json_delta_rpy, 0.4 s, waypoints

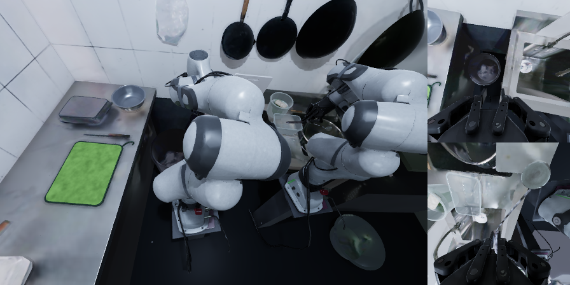R 288 -356 550, 3 40 -91, -99 11 1, 11. L 412 234 575, 20 -1 -98, -3 -100 0, 42. Camera -259 311 1274, 53 -16 -83, -17 -98 8

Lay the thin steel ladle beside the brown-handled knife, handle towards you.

{"right": {"position": {"x": 1.7, "y": 122.0, "z": 33.1}, "rotation": {"roll": 1.0, "pitch": -0.5, "yaw": 20.7}, "grip": 0.00}, "left": {"position": {"x": -45.1, "y": -101.0, "z": 22.3}, "rotation": {"roll": -0.1, "pitch": -0.6, "yaw": -20.9}, "grip": 0.47}}
